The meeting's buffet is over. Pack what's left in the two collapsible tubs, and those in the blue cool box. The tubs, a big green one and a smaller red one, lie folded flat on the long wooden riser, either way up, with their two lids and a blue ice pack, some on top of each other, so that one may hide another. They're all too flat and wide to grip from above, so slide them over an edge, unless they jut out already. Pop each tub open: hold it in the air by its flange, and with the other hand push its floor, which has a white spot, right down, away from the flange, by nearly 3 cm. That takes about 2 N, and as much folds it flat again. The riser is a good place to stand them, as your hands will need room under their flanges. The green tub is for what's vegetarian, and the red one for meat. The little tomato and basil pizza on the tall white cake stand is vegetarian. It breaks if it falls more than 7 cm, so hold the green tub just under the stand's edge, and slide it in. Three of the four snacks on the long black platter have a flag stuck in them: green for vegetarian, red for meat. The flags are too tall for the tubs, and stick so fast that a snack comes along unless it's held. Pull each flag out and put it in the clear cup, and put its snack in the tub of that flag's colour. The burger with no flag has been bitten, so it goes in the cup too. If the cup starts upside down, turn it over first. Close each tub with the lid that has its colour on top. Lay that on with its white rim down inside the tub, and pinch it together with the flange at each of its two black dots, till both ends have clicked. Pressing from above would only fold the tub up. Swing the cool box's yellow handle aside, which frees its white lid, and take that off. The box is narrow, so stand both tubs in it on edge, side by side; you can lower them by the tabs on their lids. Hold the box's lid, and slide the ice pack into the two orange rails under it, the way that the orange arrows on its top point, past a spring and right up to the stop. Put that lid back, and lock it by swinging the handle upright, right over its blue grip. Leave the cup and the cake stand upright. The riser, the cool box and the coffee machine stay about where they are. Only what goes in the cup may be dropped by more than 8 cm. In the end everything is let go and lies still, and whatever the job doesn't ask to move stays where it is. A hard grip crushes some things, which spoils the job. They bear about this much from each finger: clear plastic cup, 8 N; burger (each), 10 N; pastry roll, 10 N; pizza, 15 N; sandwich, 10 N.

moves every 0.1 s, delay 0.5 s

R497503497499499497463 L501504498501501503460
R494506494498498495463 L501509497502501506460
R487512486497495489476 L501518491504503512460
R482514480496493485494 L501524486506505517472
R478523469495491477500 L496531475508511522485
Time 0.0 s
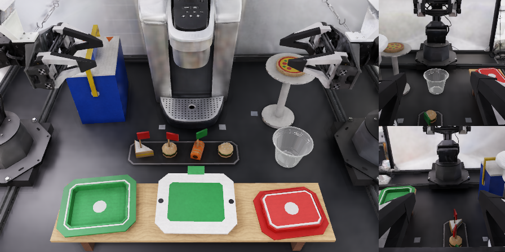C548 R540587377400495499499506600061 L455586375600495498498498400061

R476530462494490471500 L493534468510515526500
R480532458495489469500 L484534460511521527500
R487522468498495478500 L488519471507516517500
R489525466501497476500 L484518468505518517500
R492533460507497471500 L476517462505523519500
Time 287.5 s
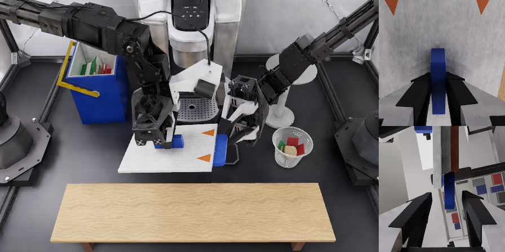C548 R514617348438498422521596482029 L486618348518597484485487402012

R511496494502512498500
R499493490504520498500
R494493485504525497500
R492495487503522497500
R492500491501517496500
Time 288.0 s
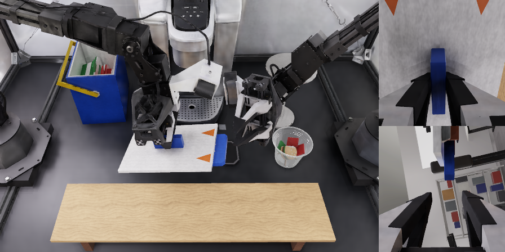C548 R521615348437498422520596482029 L486618348518597484485487402012

R488505499500510496500
R487508502500505496500
R485507503
R484508502
R488507501
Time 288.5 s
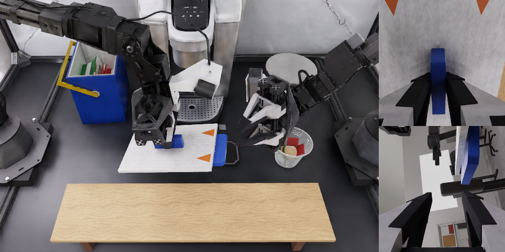C548 R519610343418501443514597481029 L486618348518597484485487402012

R493506502
R496504501
R497504501
R497504501
R497504501
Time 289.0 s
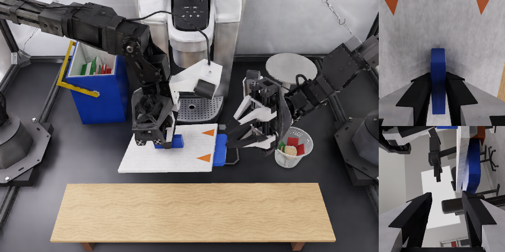C548 R515610343414503449515597480029 L486618348518597484485487402012

R498503501
R499502501
hold
hold
R497502501
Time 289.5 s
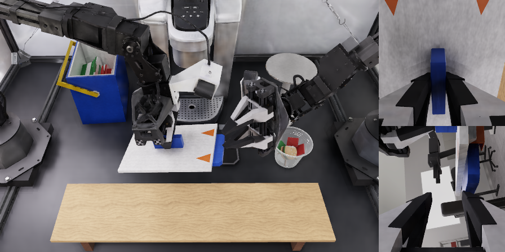C548 R513611343414503449516597480029 L486618348518597484485487402012

R494503501
R491503501
R489502501
R489502501
R489501501
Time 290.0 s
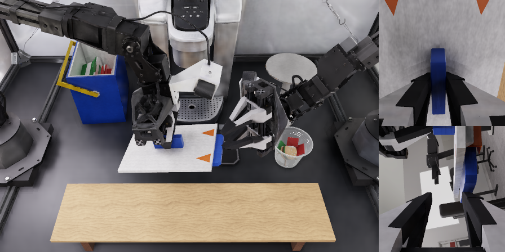C548 R513612343414504449516597480029 L486618348518597484485487402012

R490501501
R490500501
R491500501
R492500501
R494500502
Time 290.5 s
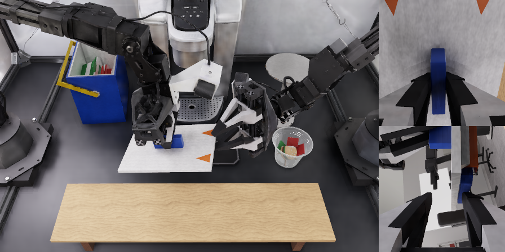C548 R509613344414505449517597480029 L486618348518597484485487402012

R495499503 L503500502
R496499504 L503500503
R496499504 L503500503
R497498504 L503500504
R497498504 L504500503
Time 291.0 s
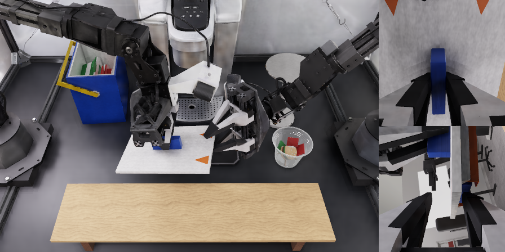C548 R505614343415505448517597481029 L485618347517597484484487402012

R497498504 L504500504
R497498504 L504500504
R497498504 L504500503
R497498504 L504500504
R497498504 L504500503
R497498504 L504499503
R497498504 L504500503
R504497504 L504500503
R512495503 L504500503
R527493501500502501500 L501497499499496499490
R539491498 L496496495498494501490
R542494494509494505500 L488489489495488503490
R540498491517488508500 L480482484493484504490
R544502491528481512500 L472480499494479505490
R547504492535477515500 L466483517496475506490
R552505491540473518500 L462487541498471507490
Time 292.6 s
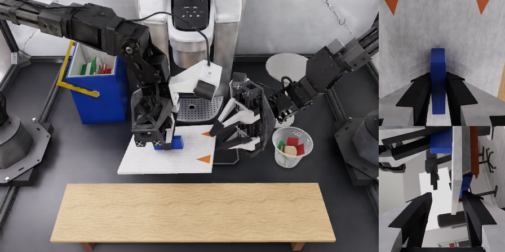C548 R510613344414504449516597480029 L486618347518597484487486402012

R554506490542472518500 L461488558500468508490
R555508490543471518500 L460489566501466509490
R555509491543471518500 L459491566501466509490
R554510492543472518500 L458492564500467510490
R553510493543472518500 L458492564500467510490
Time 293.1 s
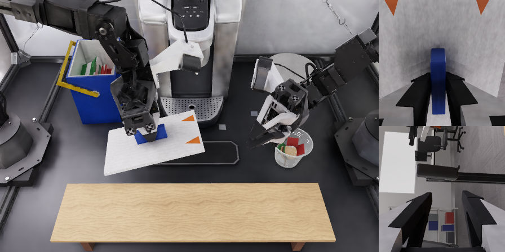C548 R527612342426511434499598518029 L477610347520596482518478404012

R551508492542473517500 L458492564500466511490
R547507492540474517500 L458492563500466511490
R538504494534478515500 L459493562499466511490
R530502495528481513500 L459491562499466510490
R519501497519487509500 L463498564499467509490
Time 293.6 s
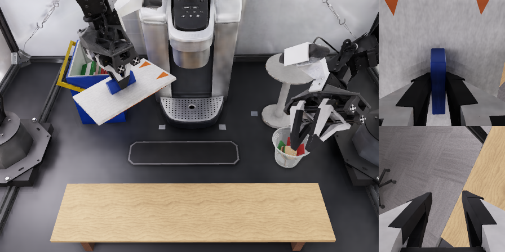C548 R549614341449541424455562564029 L461601374519598491565481426012

R512500498513492506500 L465505564499468508490
R504500499506497503500 L473525560498473507490
L480542555497479507490
R498499498 L486550544497485506490
R498499498 L488551533496489506490
